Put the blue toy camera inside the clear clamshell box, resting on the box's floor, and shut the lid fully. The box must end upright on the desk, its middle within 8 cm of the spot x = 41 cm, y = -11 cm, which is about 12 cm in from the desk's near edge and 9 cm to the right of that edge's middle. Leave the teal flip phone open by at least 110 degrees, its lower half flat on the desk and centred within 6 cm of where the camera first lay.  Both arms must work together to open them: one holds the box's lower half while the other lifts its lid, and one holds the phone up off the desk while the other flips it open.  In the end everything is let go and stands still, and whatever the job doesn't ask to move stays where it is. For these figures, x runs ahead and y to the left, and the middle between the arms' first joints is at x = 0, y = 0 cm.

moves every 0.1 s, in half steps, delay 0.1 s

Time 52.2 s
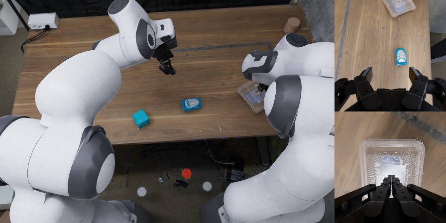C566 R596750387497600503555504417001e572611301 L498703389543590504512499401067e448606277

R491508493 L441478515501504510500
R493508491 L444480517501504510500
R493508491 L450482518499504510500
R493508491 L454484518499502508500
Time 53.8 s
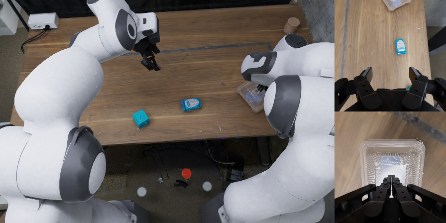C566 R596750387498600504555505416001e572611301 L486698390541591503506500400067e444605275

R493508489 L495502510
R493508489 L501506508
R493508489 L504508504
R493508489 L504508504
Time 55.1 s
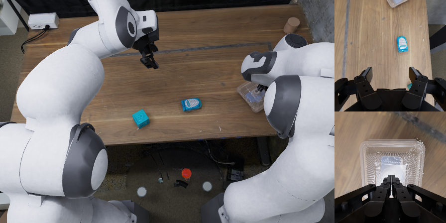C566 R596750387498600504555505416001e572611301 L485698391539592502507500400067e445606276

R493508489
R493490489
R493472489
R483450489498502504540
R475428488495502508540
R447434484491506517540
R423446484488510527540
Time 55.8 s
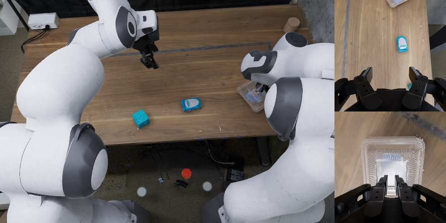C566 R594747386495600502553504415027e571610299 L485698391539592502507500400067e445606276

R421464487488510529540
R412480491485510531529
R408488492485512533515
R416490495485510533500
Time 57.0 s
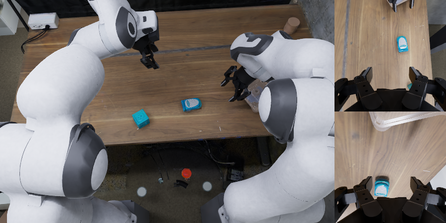C566 R556747380454588486533503406068e569612301 L485698391539592502507500400067e445606276

R433504510489506535500
R437510511491504531500
R439512513496504530500
R439512513496504528500
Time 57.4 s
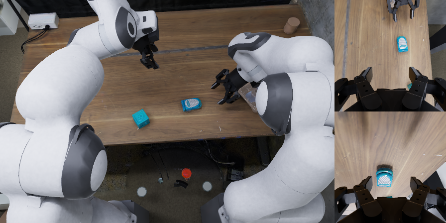C566 R546750379442580483528500404068e569614306 L485698391539592503507500400067e445606276

R453508514498500522500
R461506515500500520500
R466502517500500520500
R468500517502500520500
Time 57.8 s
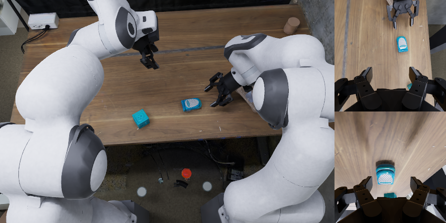C566 R539754378436575482525498403068e569617311 L485698391539592503507500400067e445606276

R472498518502500518500
R476496518502500518500
R476496518503500516500
R476494518503500516500
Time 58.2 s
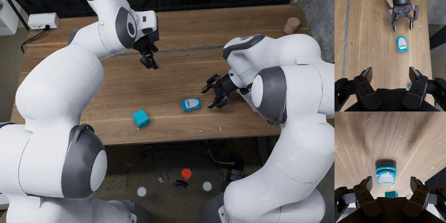C566 R535756377433572481524497403068e569619313 L485698391539592503507500400067e445606276

R476494518503500516500
R480492518505500516500
R486488521505498514500
R490486521505498512500
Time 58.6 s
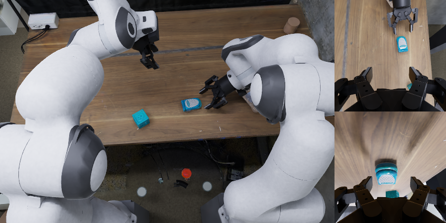C566 R533758377431570481523496403068e569620315 L485698391539592503507500400067e445606276

R492482521505498512500
R492482519505498512500
R492482519505498512500
R495486518505498508500
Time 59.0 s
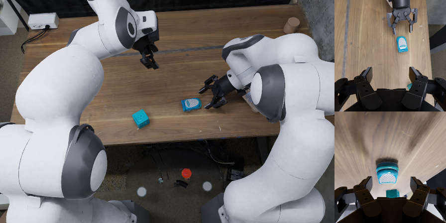C566 R533757378429568481523498403068e569620316 L485698391539592503507500400067e445606276

R497492512503500506500
R496498506
hold
R498502498
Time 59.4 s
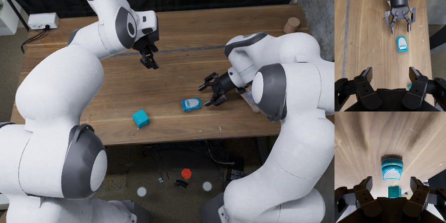C566 R532756380427566482523500403068e570621316 L485698391539592503507500400067e445606276

hold
hold
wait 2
R490516495
R479530492
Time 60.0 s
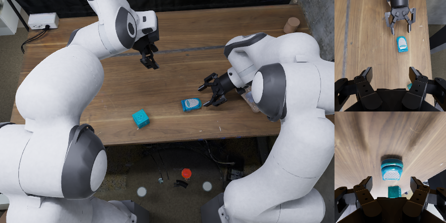C566 R532756380427566482523500403068e570621317 L485698391539592503507500400067e445606276

R479532492
R479540490
R481542492
R484540495
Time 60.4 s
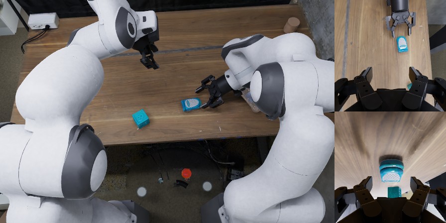C566 R529760379426565482523499403068e570623319 L485698391539592503507500400067e445606276

R488530497
R490526499502500494500
R492524501502500494500
R490524501502500494500
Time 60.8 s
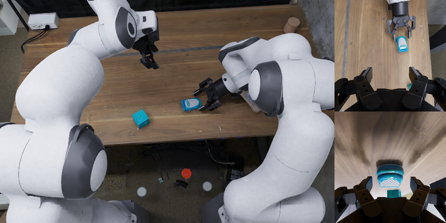C566 R527763378426565482523499403068e570625321 L485698391539592503507500400067e445606276

R490526501502500494500
R490524501502498494500
R492524501502498494500
R492522503
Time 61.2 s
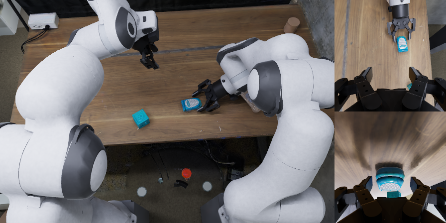C566 R526765377426565481524499403068e569626322 L485698391539592503507500400067e445606276

R496518504
R496514504
R498512504
R498510504
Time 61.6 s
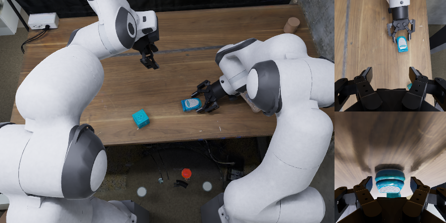C566 R525766377427565482524499403068e569626322 L485698391539592503507500400067e445606276

R498508504
R500506502
hold
hold
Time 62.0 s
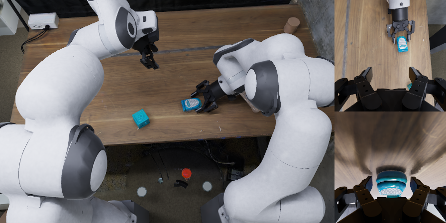C566 R524767378428567482524500403068e568626322 L485698391539592503507500400067e445606276

R504500500
R504500500
hold
hold
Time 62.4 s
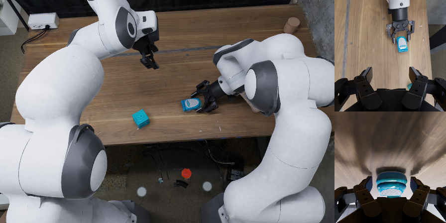C566 R525768378428567482524500403068e568626323 L485698391539592503507500400067e445606276

hold
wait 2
R500496500500500502493
R500494500500500502493
R500494500500500502460
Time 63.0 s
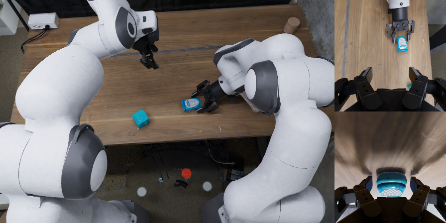C566 R525768378428567482524500403062e568626323 L485698391539592503507500400067e445606276

R500494498500500502460
R500494498500500502460
R500494498500500500460
R500494498500500500460
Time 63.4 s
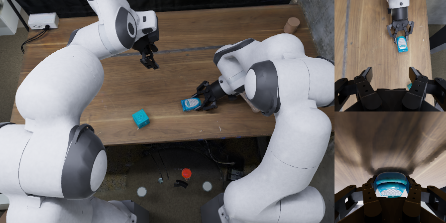C566 R525767378428567482524500403049e568626323 L485698391539592503507500400067e445606276

R500494498500500500460
R500494496
R500494498
R500494496
R500494498
R500464496
R498434496
R500432496
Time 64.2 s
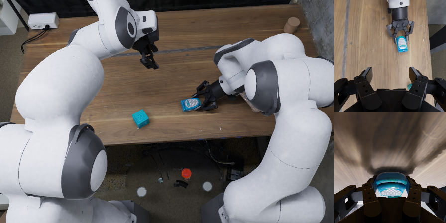C566 R525766379427566482524501403049e568625321 L485698391539592503507500400067e445606276

R498416498
R497408494
R497426490497502494490
R489426493497504488490
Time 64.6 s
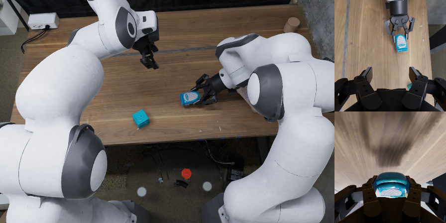C566 R523754381426565485523503403049e567620315 L485698391539592503507500400067e445606276

R478426498495506484490
R470428500496506482490
R463426507498506478490
R461426511500508476490
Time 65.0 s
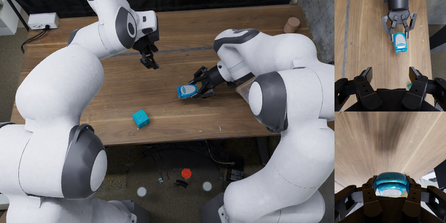C566 R518742384428568486519501402049e565615308 L485698391539592503507500400067e445606276

R465430513500508476490
R464428517502510476490
R466428521502510476490
R468430525502512476490
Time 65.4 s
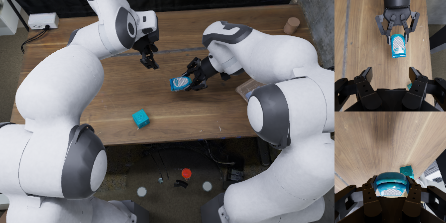C566 R511731386432573490515500401049e563611300 L485698391539592503507500400067e445606276

R463428529502512476490
R463428531504512476490
R463430533504512478490
R464440525503510482490 L510518503
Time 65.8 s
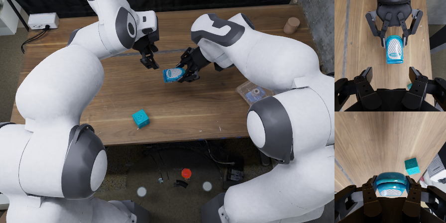C566 R504719390438578493510499401049e561609294 L485698391539592503507500400067e445606276

R470452518503506486490 L520534506
R479470510501504488490 L522540504
R493486507501504490490 L524544502
R501496506501504492490 L522540500
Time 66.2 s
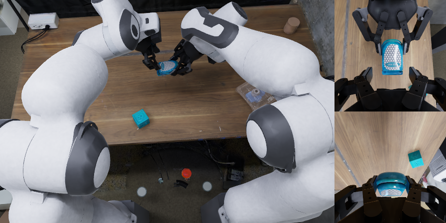C566 R499713392440580495509500400049e560608292 L488703392538592503507500400067e446606278

R508502505501504492490 L520534498
R508502505501504492490 L516526495
R508502505501504492490 L514520495
R508502505501502492490 L511518493
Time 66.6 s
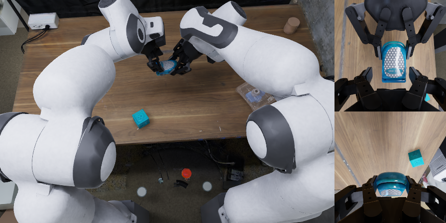C566 R499713392440580495508499400049e560608292 L490707393538593502508499400067e448607281

R506500504501502492490 L509514493
R504500504 L509516493
L509518491
L509516491
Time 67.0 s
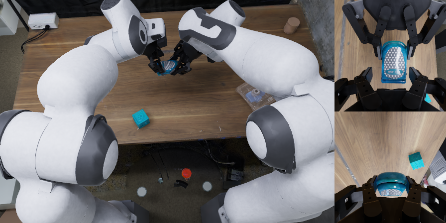C566 R500713392443582495507499400049e560608292 L491709394538593502509499400067e449608282

L507512491
L505506490
L503504490
L503502490
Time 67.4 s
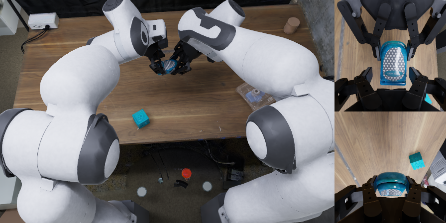C566 R500713392443582496507500400049e560608292 L491710393538593502509499400067e449608283

L503502490
L501500492
L499496494
L496494496
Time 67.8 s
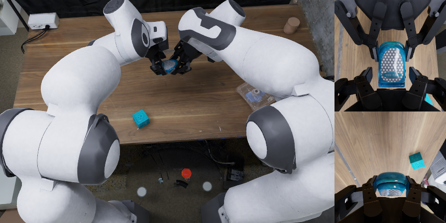C566 R500713392443582496507500400049e560608292 L492711393538592502507500400067e449608283

L496494496
L496494496
L498494496
L500496496
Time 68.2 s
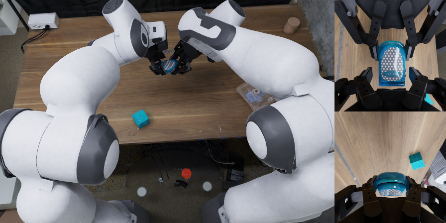C566 R500713392443582496507500400049e560608292 L492711393539592503507500400067e449608282

L500498496
hold
hold
hold
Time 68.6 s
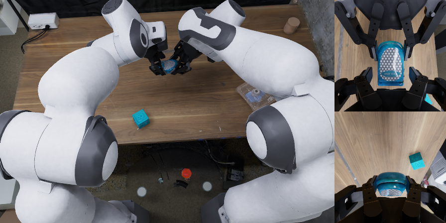C566 R500713392443582496507500400049e560608292 L492710392539592503507500400067e449607282

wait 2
L502502502
L504502504
L504502504
L504502504
L504502504500500500460
L504502504500500500460
L504502504500498500460
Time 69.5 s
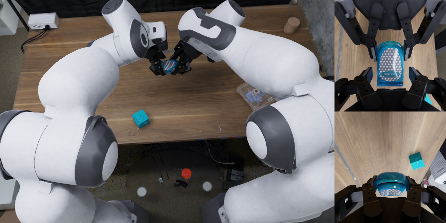C566 R500713392443582495507499400049e560608292 L492711392539592503507500400052e449607282

L502502504500500500460
L502502504500500500460
L502502504500500500460
L502502504500500500460
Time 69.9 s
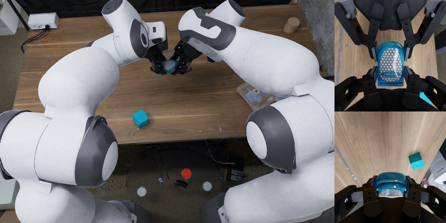C566 R500713392443582495507499400049e560608292 L492710392539592503507500400047e449607282

L502502504
L502502504
L502502504
L502502504
L502502504
L502502504
L502502504
L502502504
L502502504
L500502502
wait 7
R496502498501500510490 L498500502499498490490
R496508498500500518490 L496498502500498478490
R494512498500500528490 L494496501500498470490
R490516495497498532490 L490496497501498466490
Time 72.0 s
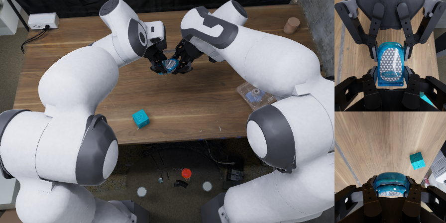C566 R501713393439579497506500400049e560608293 L493710393547588503506501400047e448608282

R489518491497498534490 L488494495501498464490
R489518491497498534490 L487494493501498464490
R487518491495498534490 L487492493501498464490
R489516491495498534490 L487492493501498464490
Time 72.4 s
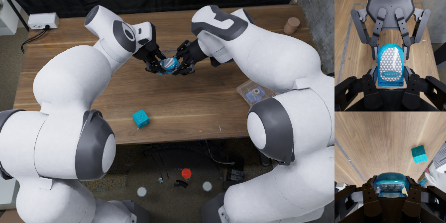C566 R501715393428569496506501400049e561609296 L492709393563577504506500400047e447608284

R489516491495498536490 L488492495501498464490
R489516491497498536490 L488492495501498464490
R487518493497498536490 L488492495501498464490
R487518493497498536490 L488494497501498464490
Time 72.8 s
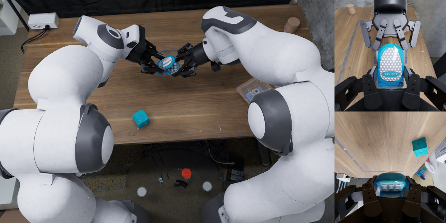C566 R500717393418557495507500400049e563611300 L491708393577564505506500400047e446609286

R487518493497498536490 L486494497503498464490
R486516495497498536490 L488492497503498462490
R486516495497498536490 L488492499503498462490
R484516497497498536490 L486492499503498462490
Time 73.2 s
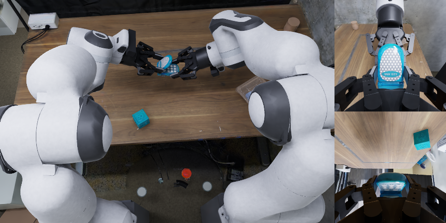C566 R499719392411546494506500400049e564613305 L490708392587550505506499400047e444610290

R484516497497498536490 L486492501503498462490
R484514499497498536490 L486492501503498462490
R484514499497498538490 L488492503505498462490
R484514501497500538490 L488492503505498462490
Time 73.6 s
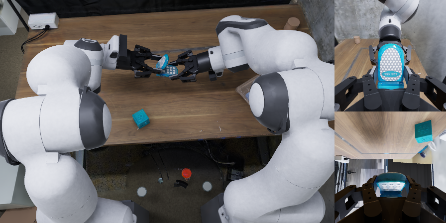C566 R498721392405531493507500400049e567617311 L488708392595529506506499400047e443613296

R484514501499500538490 L488492505505498462490
R482514502497500538490 L488492505505498462490
R482512502497500538490 L487492507505500462490
R484512505497500538490 L489492507505500462490
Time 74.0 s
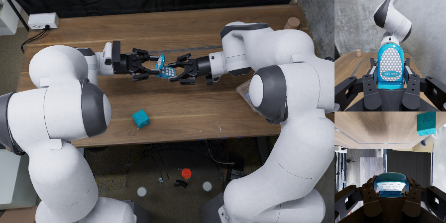C566 R496723391402516492508500400049e569622318 L486707391599510507507498400047e441618303

R484510505499502538490 L489492507505500462490
R484510503499502538490 L491492507507500462490
R484510503499502538490 L492492505507500462490
R484508503497502540490 L492492505505500460490
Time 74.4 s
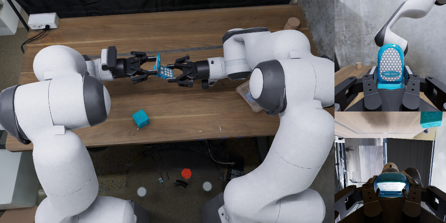C566 R494724391400501492508500400049e571628324 L485708391599492507507498400047e439623310

R488506503498500530490 L494492505504500472490
R490504503498502522490 L498492506505500482490
R494500503501502514490 L500490506505500492490
R496492502501502512490 L502482504504500496490
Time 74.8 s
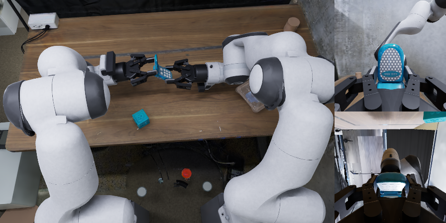C566 R493726392401492492508499400049e573633328 L484709392598480507507498400047e437628315

R496490500501502510490 L502480502
R496490498501500510490 L502480502
R494494498499500508490 L500484500
R496498496500500506490 L500490500
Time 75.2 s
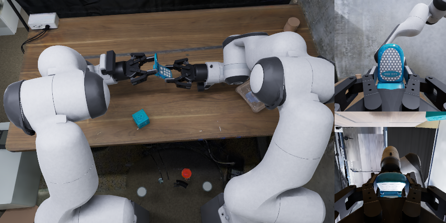C566 R493725392401490493507500400049e574634329 L484708392598479506506499400047e437629315

R496502496 L500492500
R496502496 L500494500
R496502496 L500496500
R498502496 L500496500
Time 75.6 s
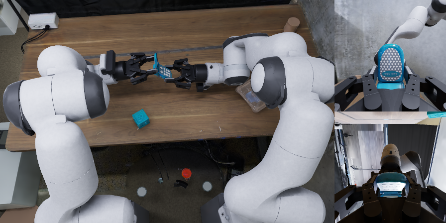C566 R493724392401487493507500400049e574635329 L484707392597478506506499400047e436629315

R498502496 L500496500
R498502496 L500496500
R498502496 L500496500
R498502496 L500496500
R498502496 L500496500
R498502496 L500496500
R498502496 L500496500
R498502496 L500496500502498502535
R498502496 L500496500502498502535
R498502496 L500496500502498502535
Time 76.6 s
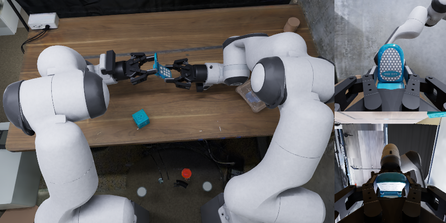C566 R493724392401487493507500400049e574635329 L484707392597479507507499400054e436629315

R500506498 L500494496500500502528
R506510504 L503492492500502500516
R511512509 L503490488
R511512509 L503490488
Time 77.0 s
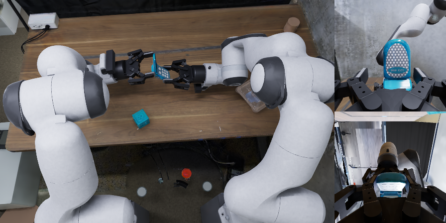C566 R491723391401485492508500400049e574635329 L484708393598480508508500400082e436629315

R509510509 L503490490
R507508507 L501492490
R502504504 L499494490
L499496490
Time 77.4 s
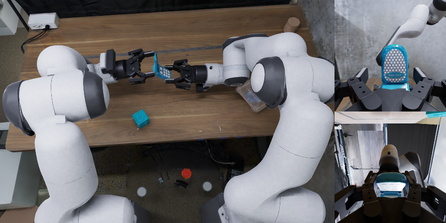C566 R493725392401487493507500400049e574635329 L484707393598479507508501400082e436628315

L499500490
L499500490
L499500492
L499500494
